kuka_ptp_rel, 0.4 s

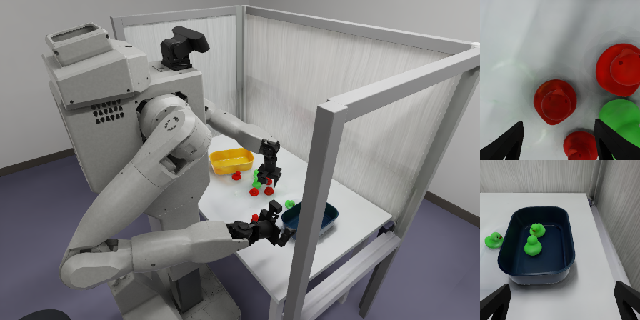R joints 55 1 -23 137 -12 -13 16, 282 -351 186, 94 -2 -34, -1 -100 2, 89. L joints 58 27 -89 -91 -29 7 77, 495 -29 60, 0 1 -100, -48 88 1, 60. Camera -279 -844 966, 49 67 -56, 81 -59 0

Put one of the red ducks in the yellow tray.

L: PTP_REL {A1 -0.69, A2 -1.05, A3 -0.73, A4 2.23, A5 -0.46, A6 -0.44, A7 -1.56}
L: GRIP(61.0)
